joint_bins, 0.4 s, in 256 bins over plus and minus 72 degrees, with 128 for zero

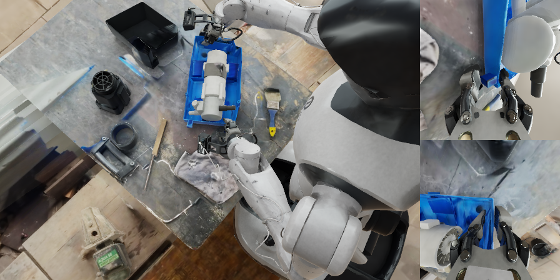R joints -44 -66 67 -48 -56 -24 57, 565 -291 47, 36 26 -89, 41 -91 -10, 18. L joints 94 -85 -55 -94 26 28 -19, 331 -32 36, 53 -50 -68, 31 -64 71, 39. Camera 163 372 1278, 15 -25 -96, -87 -49 -1

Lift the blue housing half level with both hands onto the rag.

127 129 129 123 130 129 132 0 128 128 129 123 129 132 127 0
